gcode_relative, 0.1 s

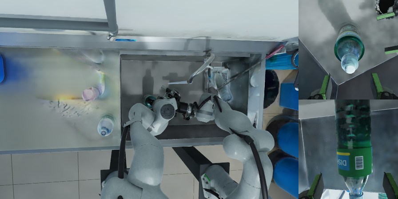R 446 -11 164, 20 93 -32, -97 22 2, 88. L 461 78 310, -1 0 -100, -50 -87 1, 61. Camera 598 285 1506, -9 -14 -99, 0 -99 14

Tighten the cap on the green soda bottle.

T1 G91 G1 X-0.1 Y0.7 Z-6.6 A0.0 B-0.2 C0.0 S87.6
T2 G91 G1 X0.0 Y0.0 Z0.0 A0.0 B0.0 C0.0 S61.7
